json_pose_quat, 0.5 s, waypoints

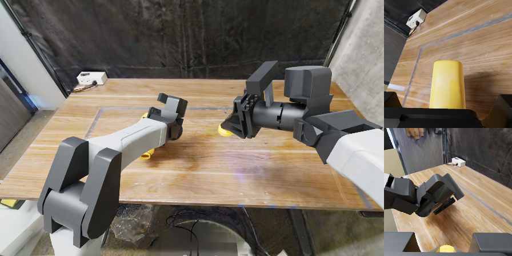R 393 -55 274, 54 76 -36, 82 -58 -1, 18. L 507 201 102, 67 52 -53, 14 -79 -59, 42. Camera 39 23 635, 69 2 -73, 2 -100 -1
{"right": {"position": [0.393, -0.055, 0.274], "rotation": [0.264, -0.734, -0.375, -0.501], "gripper": 0.018}, "left": {"position": [0.507, 0.201, 0.102], "rotation": [0.318, -0.873, 0.053, -0.365], "gripper": 0.042}}

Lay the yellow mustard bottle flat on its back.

{"right": {"position": [0.393, -0.055, 0.275], "rotation": [0.265, -0.732, -0.377, -0.501], "gripper": 0.004}, "left": {"position": [0.494, 0.218, 0.052], "rotation": [0.410, -0.851, 0.108, -0.310], "gripper": 0.030}}
